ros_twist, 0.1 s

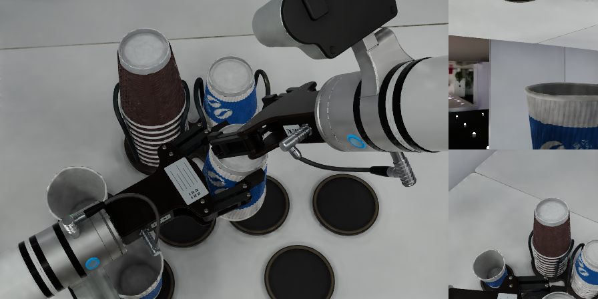R 390 10 304, 44 44 -78, 59 -80 -12, 63. L 385 24 248, 46 -89 0, 89 46 1, 58. Camera 110 57 782, 47 -4 -88, -8 -100 0

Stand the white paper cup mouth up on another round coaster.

right_twist: {linear: {x: 0.053, y: -0.015, z: 0.173}, angular: {x: -0.16, y: -0.01, z: 0.29}}
right_gripper: {position: 0.022}
left_twist: {linear: {x: 0.001, y: -0.005, z: 0.005}, angular: {x: 0.48, y: -0.92, z: 0.00}}
left_gripper: {position: 0.055}
